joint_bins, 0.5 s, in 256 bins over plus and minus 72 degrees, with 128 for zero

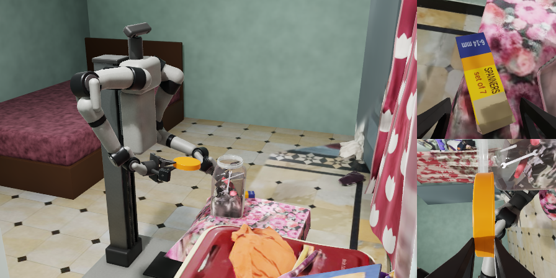R joints -6 104 -66 -125 113 4 -59, 232 -185 251, 55 82 -13, -7 -11 -99, 19. L joints 33 3 -12 -108 4 28 13, 405 107 26, 73 1 -68, 11 -99 10, 71. Camera 929 -1646 950, -33 88 -34, 94 35 0

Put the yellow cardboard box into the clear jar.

128 128 128 128 128 128 128 16 127 129 128 132 125 126 132 86
